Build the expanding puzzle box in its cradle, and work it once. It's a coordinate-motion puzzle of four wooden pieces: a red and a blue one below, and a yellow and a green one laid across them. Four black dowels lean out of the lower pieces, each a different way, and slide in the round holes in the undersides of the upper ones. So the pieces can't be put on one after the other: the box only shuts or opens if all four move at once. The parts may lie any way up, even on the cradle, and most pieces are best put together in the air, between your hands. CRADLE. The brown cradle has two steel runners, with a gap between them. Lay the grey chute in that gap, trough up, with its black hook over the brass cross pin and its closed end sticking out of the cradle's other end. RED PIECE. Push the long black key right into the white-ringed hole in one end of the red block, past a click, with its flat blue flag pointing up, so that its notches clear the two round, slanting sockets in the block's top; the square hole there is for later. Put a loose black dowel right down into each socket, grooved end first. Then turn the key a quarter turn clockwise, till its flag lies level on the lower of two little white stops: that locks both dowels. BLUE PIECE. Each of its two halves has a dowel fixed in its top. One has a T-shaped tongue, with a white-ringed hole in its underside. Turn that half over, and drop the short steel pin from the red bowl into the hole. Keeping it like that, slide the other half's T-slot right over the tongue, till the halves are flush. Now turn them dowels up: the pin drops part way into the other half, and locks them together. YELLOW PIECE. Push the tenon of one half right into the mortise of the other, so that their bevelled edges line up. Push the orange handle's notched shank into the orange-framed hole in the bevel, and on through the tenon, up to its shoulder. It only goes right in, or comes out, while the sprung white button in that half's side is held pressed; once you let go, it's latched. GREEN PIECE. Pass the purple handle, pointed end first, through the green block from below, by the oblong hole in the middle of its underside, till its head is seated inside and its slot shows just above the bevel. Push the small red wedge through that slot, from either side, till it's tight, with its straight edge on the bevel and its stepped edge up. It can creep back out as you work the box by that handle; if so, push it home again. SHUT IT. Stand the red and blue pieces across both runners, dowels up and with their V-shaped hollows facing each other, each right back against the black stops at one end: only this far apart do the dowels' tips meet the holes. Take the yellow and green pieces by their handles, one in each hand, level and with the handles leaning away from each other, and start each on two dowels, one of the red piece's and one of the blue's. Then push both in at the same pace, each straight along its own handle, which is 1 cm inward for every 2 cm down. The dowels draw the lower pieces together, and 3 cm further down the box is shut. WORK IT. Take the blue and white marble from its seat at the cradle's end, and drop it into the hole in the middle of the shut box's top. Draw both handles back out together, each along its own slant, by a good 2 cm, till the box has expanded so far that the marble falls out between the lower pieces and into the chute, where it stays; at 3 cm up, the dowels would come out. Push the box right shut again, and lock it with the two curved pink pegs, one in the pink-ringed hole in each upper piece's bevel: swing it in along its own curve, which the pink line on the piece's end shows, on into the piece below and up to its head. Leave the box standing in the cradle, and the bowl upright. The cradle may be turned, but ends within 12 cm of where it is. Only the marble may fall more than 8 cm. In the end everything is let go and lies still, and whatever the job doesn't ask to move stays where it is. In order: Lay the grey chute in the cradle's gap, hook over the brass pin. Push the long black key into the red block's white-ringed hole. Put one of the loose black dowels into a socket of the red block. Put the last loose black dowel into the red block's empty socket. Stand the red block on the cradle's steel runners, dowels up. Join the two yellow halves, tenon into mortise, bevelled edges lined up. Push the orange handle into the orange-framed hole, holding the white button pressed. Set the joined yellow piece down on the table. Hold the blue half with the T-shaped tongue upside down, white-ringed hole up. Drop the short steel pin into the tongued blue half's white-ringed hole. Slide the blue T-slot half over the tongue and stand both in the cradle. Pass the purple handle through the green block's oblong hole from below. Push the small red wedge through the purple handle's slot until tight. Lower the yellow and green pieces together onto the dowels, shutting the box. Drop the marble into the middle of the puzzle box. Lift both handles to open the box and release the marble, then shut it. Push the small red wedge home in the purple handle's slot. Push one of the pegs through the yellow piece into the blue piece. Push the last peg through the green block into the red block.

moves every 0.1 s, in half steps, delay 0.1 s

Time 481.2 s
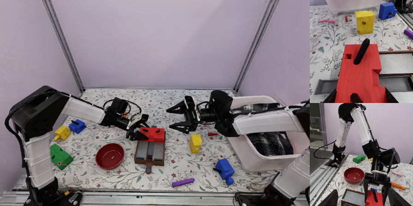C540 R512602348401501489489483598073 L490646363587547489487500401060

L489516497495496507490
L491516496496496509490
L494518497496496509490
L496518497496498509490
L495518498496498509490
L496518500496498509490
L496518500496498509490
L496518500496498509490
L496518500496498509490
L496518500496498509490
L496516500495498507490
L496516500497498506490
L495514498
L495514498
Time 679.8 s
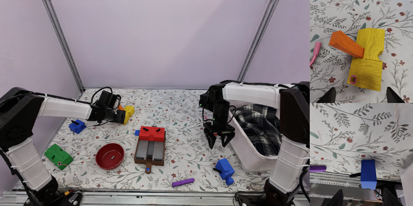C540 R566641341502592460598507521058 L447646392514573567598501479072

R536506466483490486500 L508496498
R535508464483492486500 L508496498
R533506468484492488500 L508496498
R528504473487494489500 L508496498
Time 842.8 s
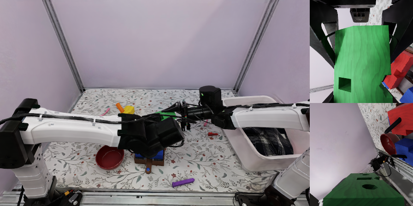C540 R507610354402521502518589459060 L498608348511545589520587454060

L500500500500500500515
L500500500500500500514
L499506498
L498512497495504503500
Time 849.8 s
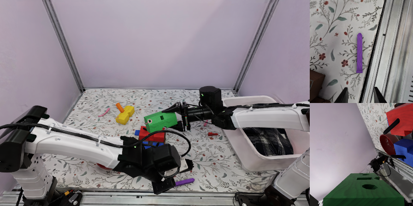C540 R508610354402522503519589459060 L512643306549587512523501403037

L500528500496500505500
L500528500496500505500
L500528500496500505500
L500528500496498505500
L500526500496500505500
L498520501496498505500
L500510500
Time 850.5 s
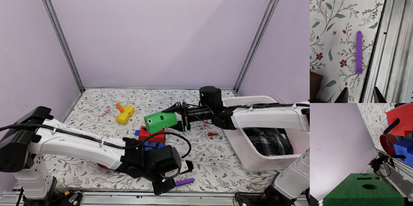C540 R508610354402522503519589459060 L513646306547587511523500403037

L500508500
L500508500
L500508500
L500508500
L500508500
L500506500
hold
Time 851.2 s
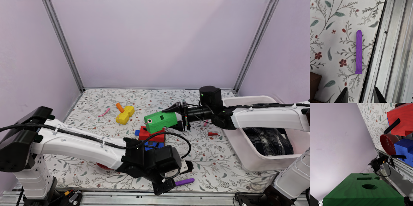C540 R507610354402522503518589459060 L512647306547588511524499403037

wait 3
L501502502
L501508502
L501520506497502499500
L504532507
L508544509
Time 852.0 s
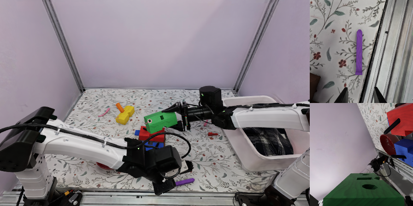C540 R507610354402522503518589459060 L513648307547588510524498403037

L511546508
L514536504
L513528502
L514520501
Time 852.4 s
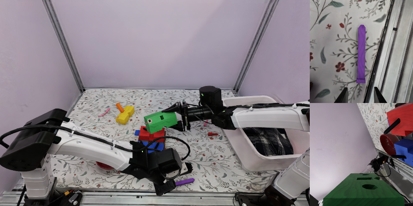C540 R507610354402522503518589459060 L514655308545589509525497403037

L513518502
L511520503
L511518503
L511516503
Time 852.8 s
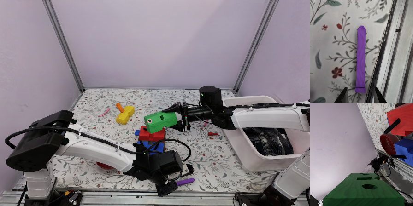C540 R507610354402522503518589459060 L515658308546588509525497403037

L510510501
L510504501
L510500501
L509498500
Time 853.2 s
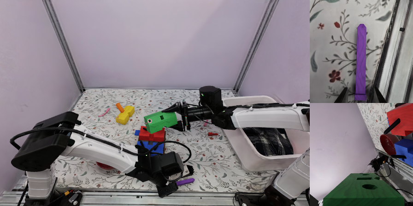C540 R507610354402522503518589459060 L516660309546589509525497403037

L507498501
L507496501
L507496501
L507496501
L507496501
L507496501
L507496501
L507496501
L507494501
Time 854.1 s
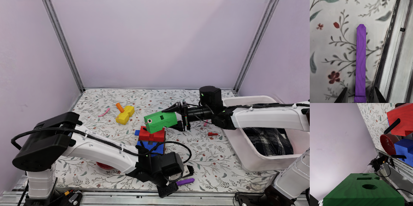C540 R507610354402521503518589459060 L516661309546588509525497403037

L507494501
L504494500
L504494500
L504494500
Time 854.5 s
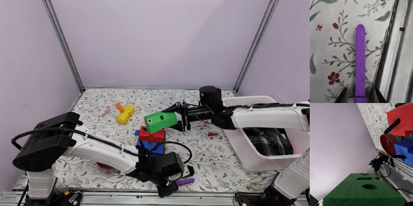C540 R507610354402521503518589459060 L516661309546588509523498403037

L504494500
L504494500
L504494500
L504494500
L504494500
L504494500
L504494500
L504494500
L504496500
L504496500
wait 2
L500498500500500500464
L500498500500500500464
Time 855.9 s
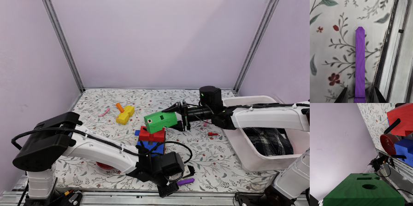C540 R507610354402521503518589459060 L517661309546588509523498403029

L500498500500500500480
L486516496497500506487
L486516496498500505488
L486514496498500505488
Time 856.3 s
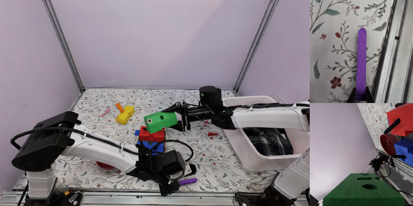C540 R507610354402521503518589459060 L519658309549587509523497403013

L486514499
L487512498
L487514498
L487512498
L486514499
L486514499
L486514499
L486514499
L486514499
L487512498
L487512498
L488512500
L490510499
L490510499
L490510499
L490510499
L490510499
L490510499
L490510499
L490508499
L490508499
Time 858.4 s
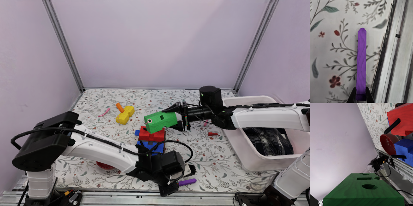C540 R507610354402521503518589459060 L518659309548587509523497403013

L490508499
L490508499
L490508499
L490508499
R500500500503500501490 L490500499
R499500498507498501490 L490492499
R498500497515498503490 L488474500
